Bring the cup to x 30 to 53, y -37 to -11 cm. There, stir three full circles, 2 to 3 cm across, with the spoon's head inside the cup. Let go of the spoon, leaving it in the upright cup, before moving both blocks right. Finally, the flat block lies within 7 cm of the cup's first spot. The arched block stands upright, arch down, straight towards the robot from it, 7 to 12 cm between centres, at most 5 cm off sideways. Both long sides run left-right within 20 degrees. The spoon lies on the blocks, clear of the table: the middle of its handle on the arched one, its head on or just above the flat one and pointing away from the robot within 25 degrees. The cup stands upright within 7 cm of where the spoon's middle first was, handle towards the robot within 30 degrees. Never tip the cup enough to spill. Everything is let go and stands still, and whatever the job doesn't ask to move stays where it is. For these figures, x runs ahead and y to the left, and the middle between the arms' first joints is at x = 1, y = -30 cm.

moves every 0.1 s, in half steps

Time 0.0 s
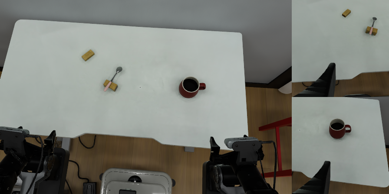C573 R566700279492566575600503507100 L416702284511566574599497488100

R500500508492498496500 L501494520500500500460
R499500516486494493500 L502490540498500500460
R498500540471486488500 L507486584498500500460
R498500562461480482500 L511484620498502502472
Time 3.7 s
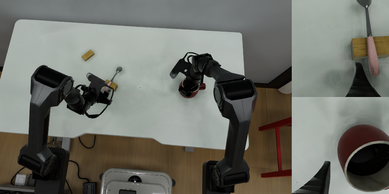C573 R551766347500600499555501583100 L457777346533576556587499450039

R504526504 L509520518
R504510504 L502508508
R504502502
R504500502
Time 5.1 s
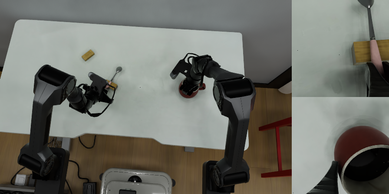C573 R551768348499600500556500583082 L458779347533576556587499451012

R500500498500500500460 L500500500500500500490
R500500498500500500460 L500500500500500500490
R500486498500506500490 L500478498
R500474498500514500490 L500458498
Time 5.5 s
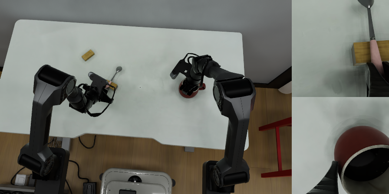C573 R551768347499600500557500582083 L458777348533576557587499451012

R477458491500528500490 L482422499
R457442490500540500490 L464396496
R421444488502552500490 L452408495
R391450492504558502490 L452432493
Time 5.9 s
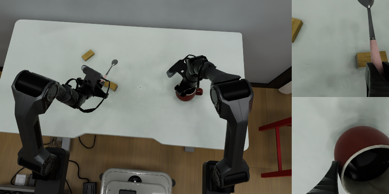C573 R545766343501600497574502567083 L453762349533575558587500451012

R375458493508562504490 L467464492
R373462493508564504490 L483486491
R371464493508566504490 L491498490
R371466493506566504490 L494500492
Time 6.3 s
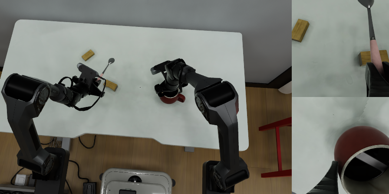C573 R526765339501600498592499539083 L451759349533575557587500451012

R371468491504566504490 L494498492
R371466489504566506490 L494498492
R381474489504560506490 L496500494
R391480490504554506490
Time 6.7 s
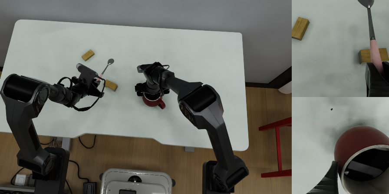C573 R508765336502600499600498507083 L450759348533576556587499451012

R422494498504536506490
R450502503504520506490
R470500508504508506490
R479496515504504506490
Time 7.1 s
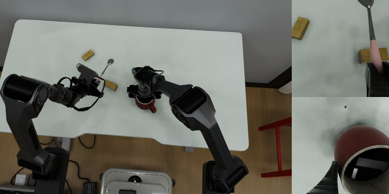C573 R502768334502600498600498497083 L450759348533576556587499451012

R481496515504504506490
R483494513504504506490
R485494511504504506490
R487494511504504504490
R487494511504504504490
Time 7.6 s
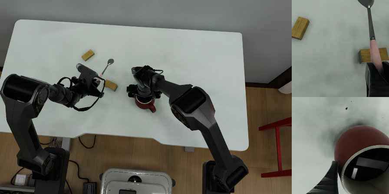C573 R501768334502600498600498496083 L450759348533576556587499451012

R487494513504504506490
R489494511
R488494509
R490494507
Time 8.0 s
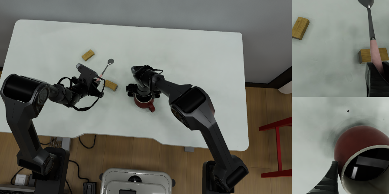C573 R500769335501600499600499495083 L450759348533576556587499451012

R494496504
R496496502
R498496502
R500496500
R500496500
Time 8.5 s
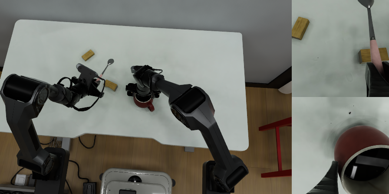C573 R500769336500600500600500495083 L450759348533576556587499451012

R500496500500500500519
R500496500500500500519
R500496500500500500515
R506502494
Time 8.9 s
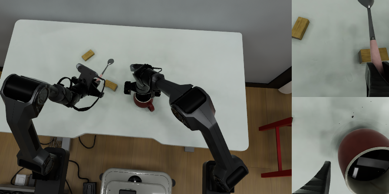C573 R498767337498600502600502494100 L450759348533576556587499451012

R509508489496500496500
R508508492496500496500
R508508492
R508488492
R506470494
R524436499 L513492489492494496490
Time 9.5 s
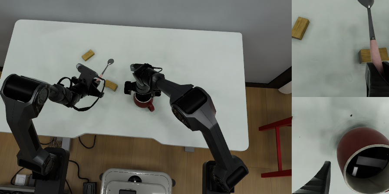C573 R499764337499600501600501494100 L450759348532576556587499451012

R542408506500500498500 L529486478484488493490
R585430517506500498500 L558472461467476488490
R622466527508500498500 L577460450455464483490
R646498534510498495500 L593450447447452483490
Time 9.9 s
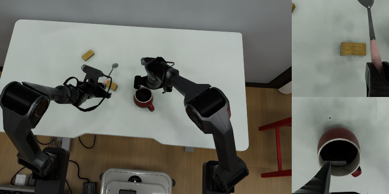C573 R512754339499600503600501492100 L459754341530584545592486464012

R649510544514496495500 L597446446443444485490
R647508548518496497500 L599446450443438489490
R645506548518496497500 L600444454444432493490
R639504546518494497500 L598442460446434495490
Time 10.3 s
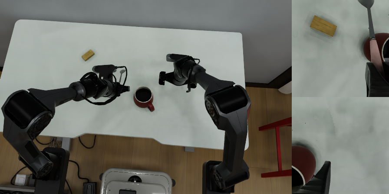C573 R537756345500600509600500491100 L476745334523593528597475503012

R635504544518494497500 L598446462446436495490
R606504536514494497500 L594456467444438493490
R580502528512494497500 L592462471444438493490
R543500516508494498500 L589466477441438491490
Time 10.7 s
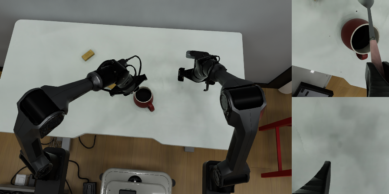C573 R554757350501599515599501490100 L492737330521597508587478543012

R517498509504494498500 L587468481441438491490
R504498506504494498500 L579472485443442491490
R502496504502494498500 L573476488443442491490
R502496504 L556484493456454493490
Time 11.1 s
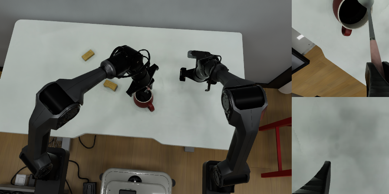C573 R555757351501599516600501491100 L505732329527596488566491574012

R504498504 L540490496464464494490
R502498504 L522496497478480497490
R502498504 L510498497488490499490
R500498504 L506500496494496498490
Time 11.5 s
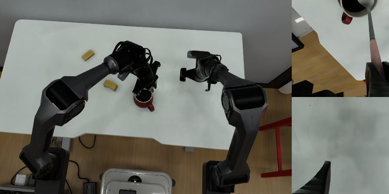C573 R556757351501599516600500493100 L509731329530594482556498583012

R500498504 L504500496
L504500498
L504500498
hold
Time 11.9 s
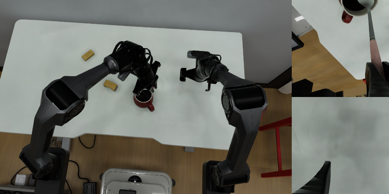C573 R556757351501599516600500493100 L509731329531593481556499583012

hold
hold
hold
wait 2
L498522502496500496490
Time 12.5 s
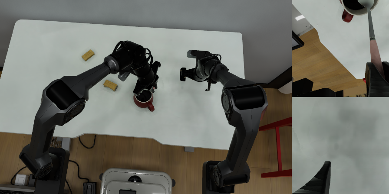C573 R556757351501599517600500493100 L509731329531593480556499583012

L494542504493500490490
L484576509489502483490
L477600513487502479490
L473592514489502479490
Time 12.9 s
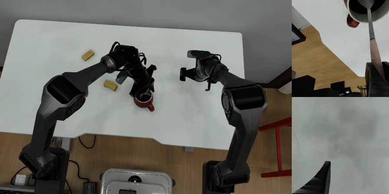C573 R556757351501599517600500493100 L506743329538588472556502583012

L469574514493500482490
L477540517499500488490
L489518519502502492490
L499506522
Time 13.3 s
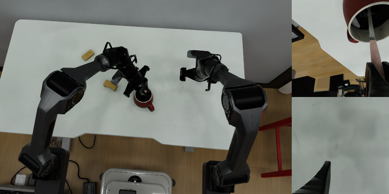C573 R556757351501599517600500493100 L502750332544585470556501583012

L507502522
L522500507
L534500492
L535502482
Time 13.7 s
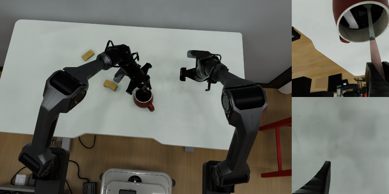C573 R556757351501599517600500493100 L506750334545584471555499583012

L533502478
L525502477
L517500477
L507502478
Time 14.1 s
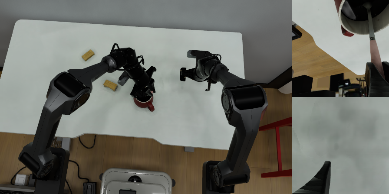C573 R556757351501599517600500493100 L509750330544584469557501582012

L499502476
L483498491
L472494506
L469492516
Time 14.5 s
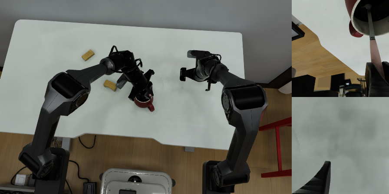C573 R556757351501599517600500493100 L506751328544584468557502582012

L469494520
L477496521
L485496521
L497496518
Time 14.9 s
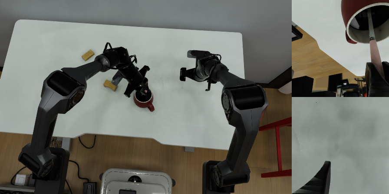C573 R556757351501599517600500493100 L503750332545584470555500584012

L503496518
L516500505
L528504492
L531504482
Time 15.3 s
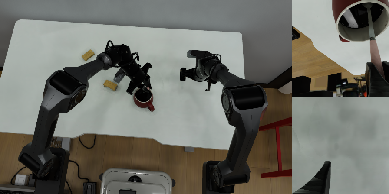C573 R556757351501599517600500493100 L506750334546584471555499583012

L533502478
L523502477
L515502477
L505502478
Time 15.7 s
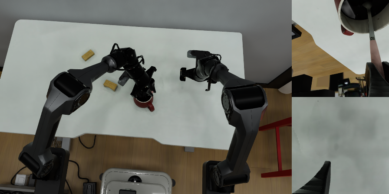C573 R556757351501599517600500493100 L509750330544584469556501583012

L497502476
L481498491
L470496506
L469494516
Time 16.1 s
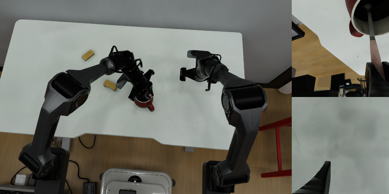C573 R556757351501599517600500493100 L506751328544584468557502582012

L469494520
L477494521
L485496521
L497496520
